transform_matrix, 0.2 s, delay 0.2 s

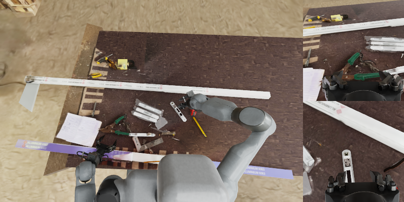R 570 -181 88, 32 16 -94, 47 -88 1, 62. L 294 323 142, 77 -23 -59, -28 -96 1, 89. Camera 59 59 1277, 41 0 -91, 2 -100 1
right matrix: 0.822 0.475 0.316 0.570 0.448 -0.880 0.158 -0.181 0.353 0.011 -0.936 0.088; gripper: 0.062
left matrix: 0.569 -0.278 0.774 0.294 -0.155 -0.960 -0.232 0.323 0.807 0.012 -0.590 0.142; gripper: 0.089

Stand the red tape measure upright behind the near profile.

right matrix: 0.926 0.146 0.348 0.541 0.137 -0.989 0.050 -0.263 0.351 0.002 -0.936 0.098
